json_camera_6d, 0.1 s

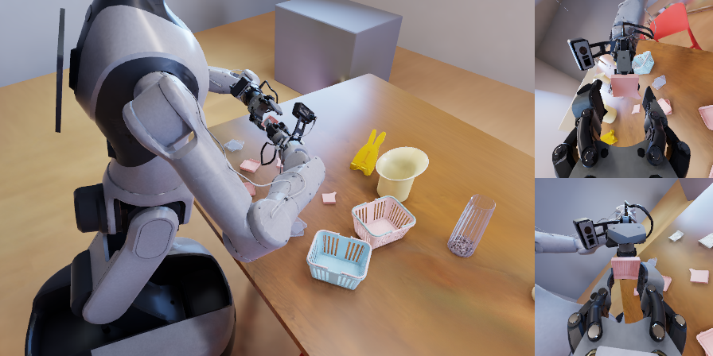R 13 -167 1207, -35 -61 71, 66 37 65, 38. L 4 -184 1229, 35 61 -71, -66 70 27, 59. Camera 918, 0 -76 -65
{"right": {"position": [0.013, -0.167, 1.207], "rotation": [0.663, -0.697, -0.273, 0.660, 0.372, 0.652], "gripper": 0.038}, "left": {"position": [0.004, -0.184, 1.229], "rotation": [-0.661, -0.373, -0.651, -0.662, 0.699, 0.271], "gripper": 0.059}}

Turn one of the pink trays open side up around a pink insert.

{"right": {"position": [0.013, -0.166, 1.208], "rotation": [0.662, -0.698, -0.273, 0.661, 0.373, 0.651], "gripper": 0.027}, "left": {"position": [0.005, -0.181, 1.225], "rotation": [-0.659, -0.375, -0.652, -0.665, 0.696, 0.271], "gripper": 0.058}}
